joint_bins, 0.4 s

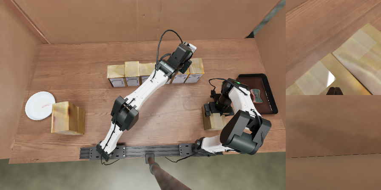R joints -24 95 60 -72 7 -20, 183 -364 74, -30 -5 -95, -4 -100 6, 93. L joints -44 131 126 -34 -2 -1, 458 -184 221, 57 -53 -63, -68 -74 0, 0. Camera 34 43 908, 32 0 -95, -3 -100 -1

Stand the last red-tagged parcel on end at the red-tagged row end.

124 127 128 129 125 122 255 128 128 128 128 128 128 0
